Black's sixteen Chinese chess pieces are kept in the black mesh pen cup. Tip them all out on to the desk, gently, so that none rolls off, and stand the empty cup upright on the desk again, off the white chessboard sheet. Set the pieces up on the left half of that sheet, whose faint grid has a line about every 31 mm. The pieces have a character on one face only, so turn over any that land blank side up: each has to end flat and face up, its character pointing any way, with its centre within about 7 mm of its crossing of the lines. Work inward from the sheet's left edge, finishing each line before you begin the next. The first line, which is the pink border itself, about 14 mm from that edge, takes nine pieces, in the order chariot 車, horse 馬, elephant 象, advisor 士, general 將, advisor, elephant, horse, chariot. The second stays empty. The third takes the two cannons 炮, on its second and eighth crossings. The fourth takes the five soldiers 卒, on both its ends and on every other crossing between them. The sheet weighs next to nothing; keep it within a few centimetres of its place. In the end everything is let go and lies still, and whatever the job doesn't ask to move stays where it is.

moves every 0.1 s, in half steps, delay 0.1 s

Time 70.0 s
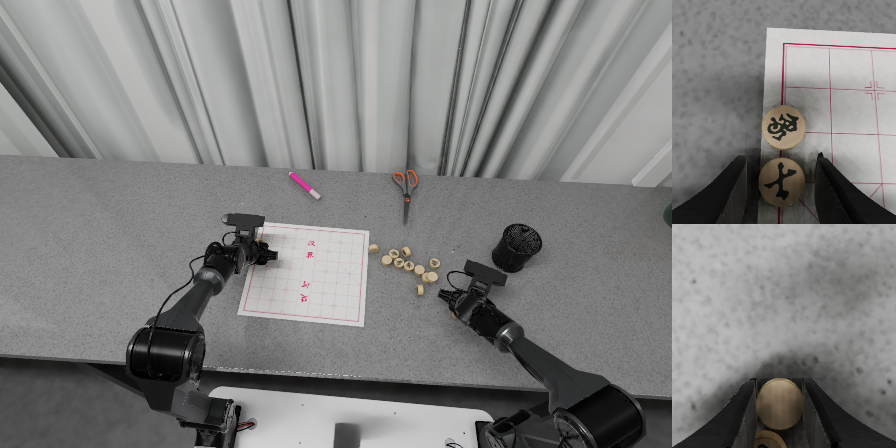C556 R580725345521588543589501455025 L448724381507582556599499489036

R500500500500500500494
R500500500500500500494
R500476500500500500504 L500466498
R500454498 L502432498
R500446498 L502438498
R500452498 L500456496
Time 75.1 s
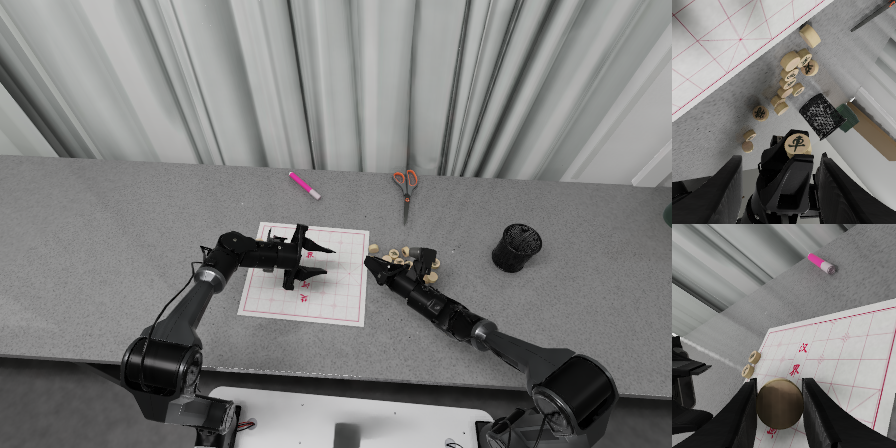C556 R519699360429519568555575536025 L496696358585550517522437575041

R471450482516490535500 L540462472472508464500
R477450485514492535500 L538464474474508466500
R481452485514492533500 L533470476478510471500
R483454485514492533500 L529478476482510475500
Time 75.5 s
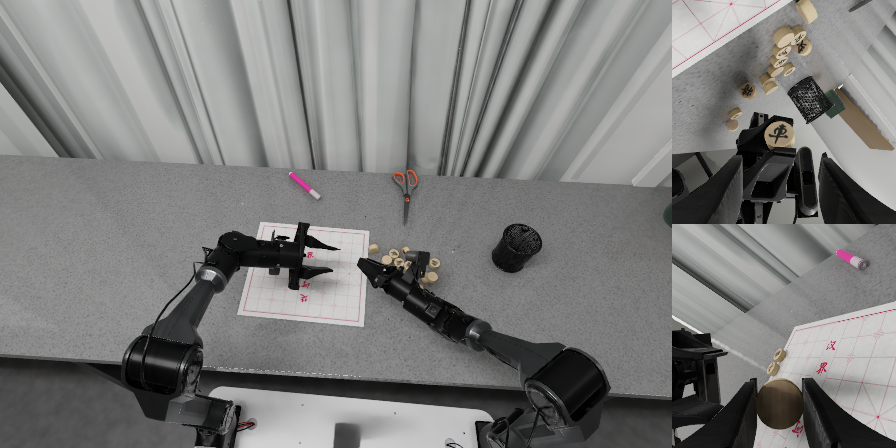C556 R515698358424510565546578542025 L499693357589544515515441579041

R485456485512492535500 L527482478485510479500
R485456483512492535500 L525484478485510481500
R487454485512494533500 L525484478485510481500
R493454488512496529500 L523484479487510481500
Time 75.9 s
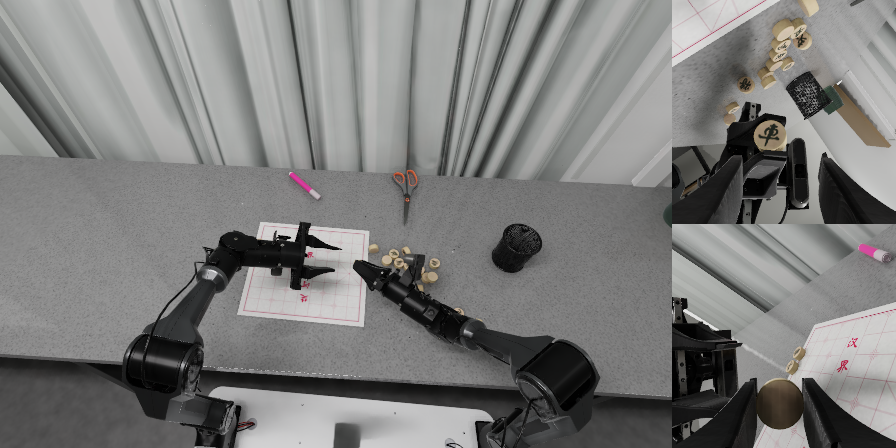C556 R512697357421502561538581545025 L500693357589542514515442580041

R500454492509500523500 L523484479487510481500
R504456494509500521500 L519484481489508483500
R504458496507502520500 L513488485493506488500
R504458496507502520500 L507492490496504492500
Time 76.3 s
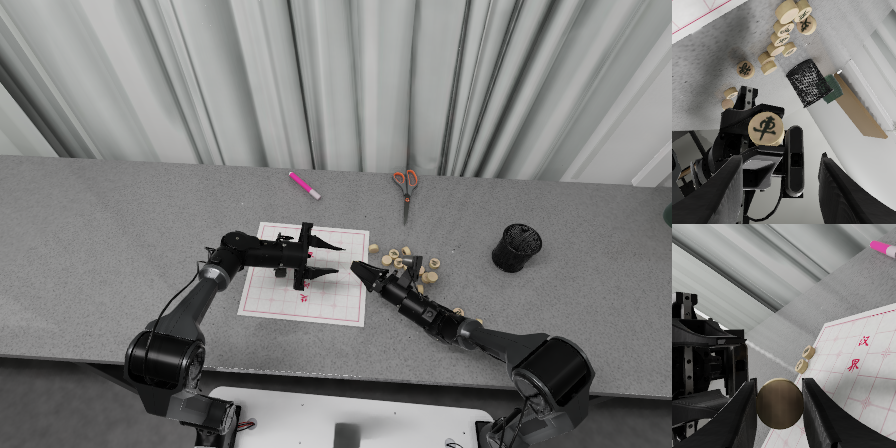C556 R511697356420500560535581547025 L502691356592538511513445582041

R504458496507502520500 L504498492
R504460496509500517500 L500502496
R502466496509500515500
R502476496507500510500
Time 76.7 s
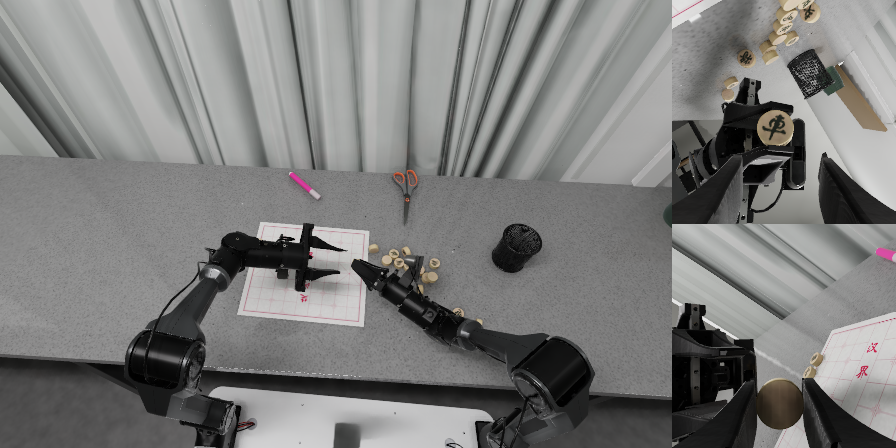C556 R512694356421495561531582547025 L503691355593535509513446583041

R502486498504500506500
R500494498
R500496498
hold
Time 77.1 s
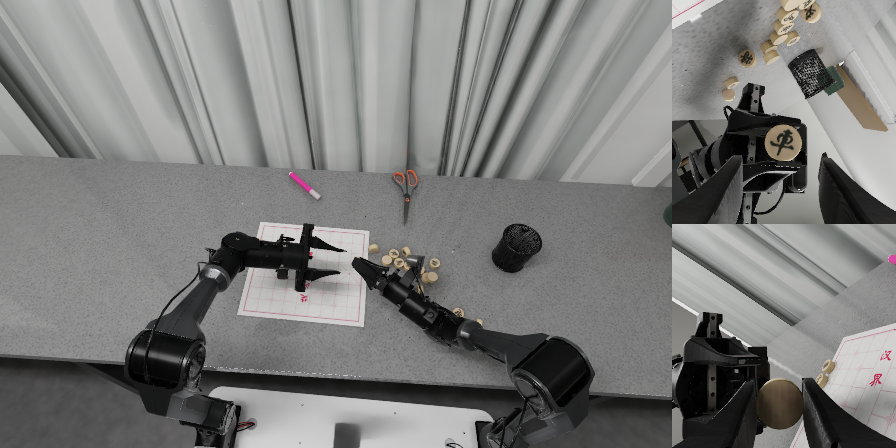C556 R512692356421490561528583549025 L503691355593535509513446583041

hold
hold
L520506503
L558516504
L574522505
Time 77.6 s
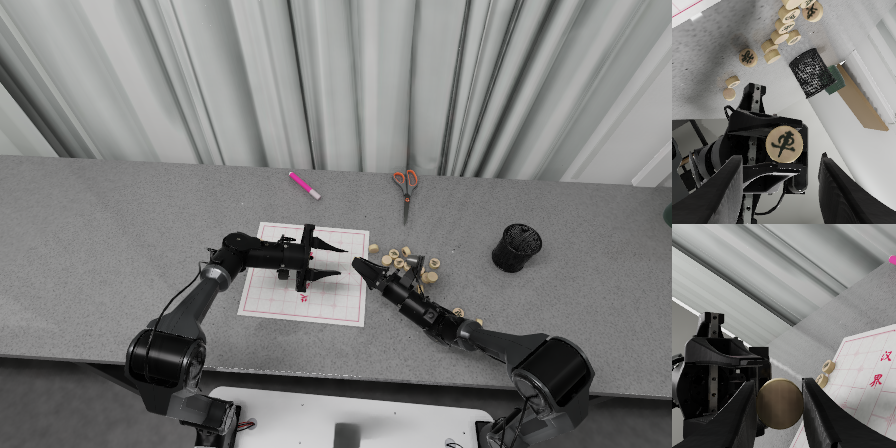C556 R512692356421490560528582549025 L504692354593535508513446583041

L553514509
L523500511
L507494510
L502490508
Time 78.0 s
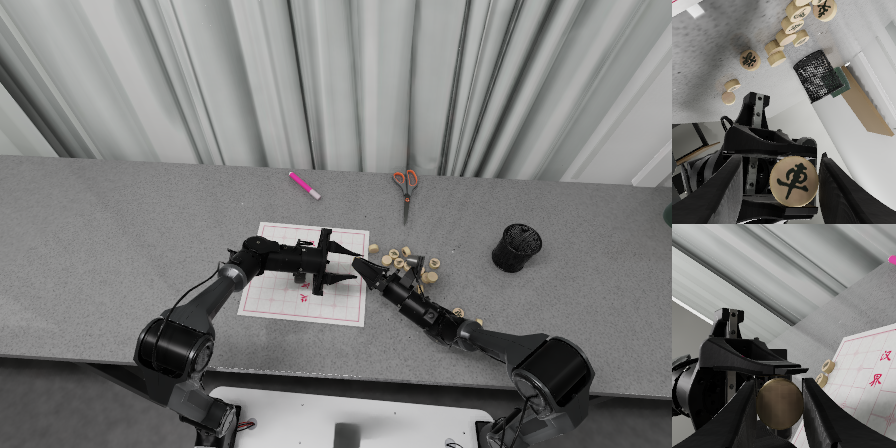C556 R512692355421491561528582549025 L512695354593535507513448584041

L502490506
L502490506
L502492504
L502494502
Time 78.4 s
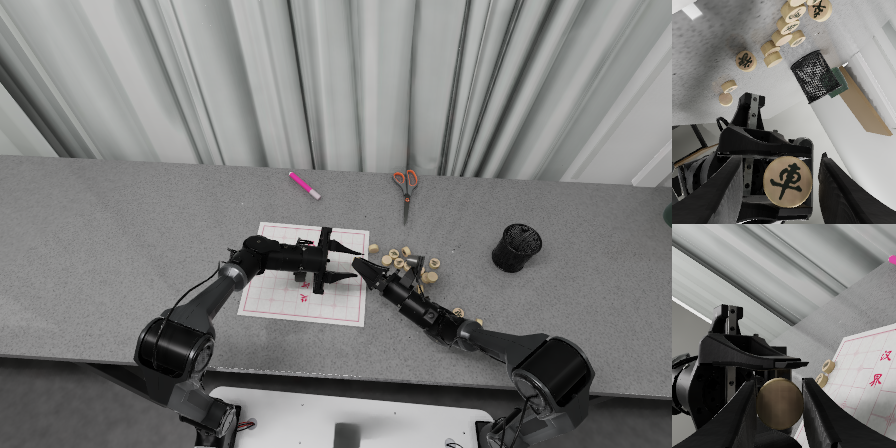C556 R512692355421490560528582549025 L512695355593535508513447584041

hold
hold
hold
hold
L500498500500502502477
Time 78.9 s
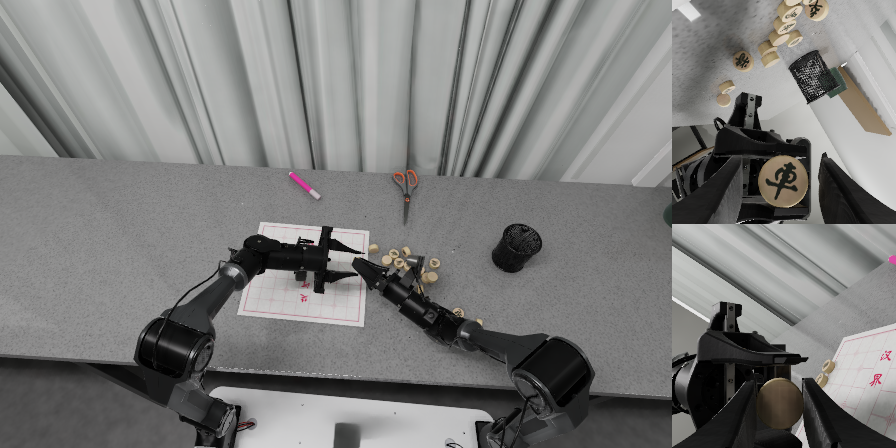C556 R512692355421490560528582549025 L513694355593535509513446583041

L500498500500502502477
L498500498500502500489
L498502498500500500494
L498502498500500500494
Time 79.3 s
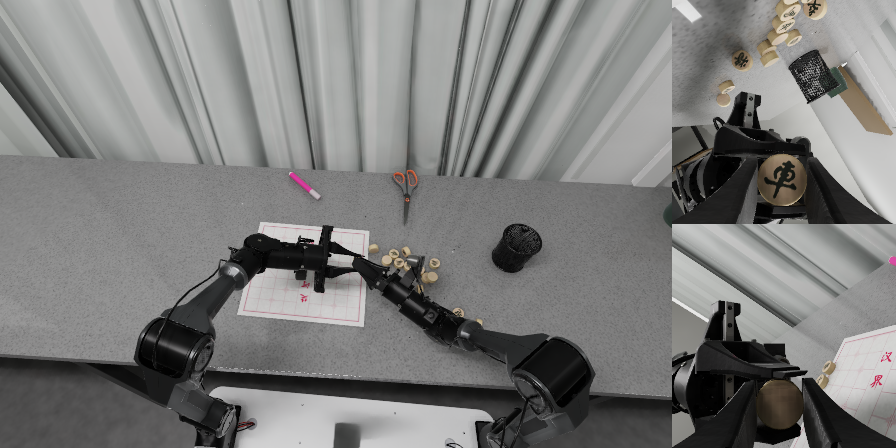C556 R512692356421490561528582549025 L513694355593536508513446583025

L498502498500500500494
L498502498500500500504
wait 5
R500500500498500500514
R500500500498500500512
R500500500498500500507
hold
